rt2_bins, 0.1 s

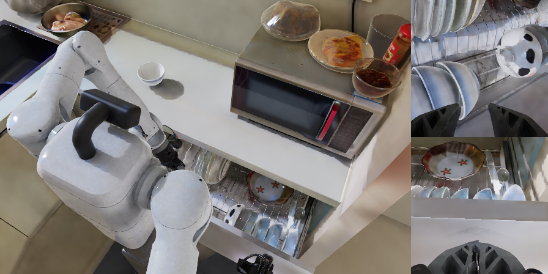R 116 -412 -95, 74 1 -67, 1 -100 0, 0. L 260 -10 -101, -2 -56 -83, -22 -80 55, 25. Camera -205 -362 951, 52 28 -81, 47 -88 0

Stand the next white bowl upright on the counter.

0 128 128 128 128 128 128 255 124 131 120 129 133 141 171
